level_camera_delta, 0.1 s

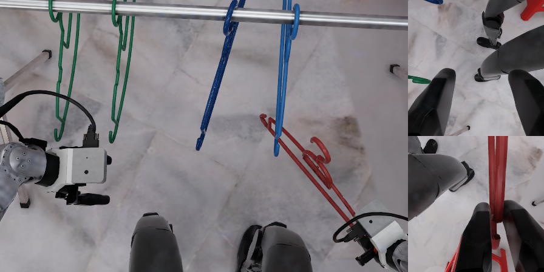R 288 1051 33, -24 92 32, 81 1 58, 7. L -158 921 118, 61 80 -3, -1 -3 -100, 49. Camera 1706, 0 98 20, 100 0 0

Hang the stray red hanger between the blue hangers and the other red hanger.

R502496510502509500493 L500500500500500500501
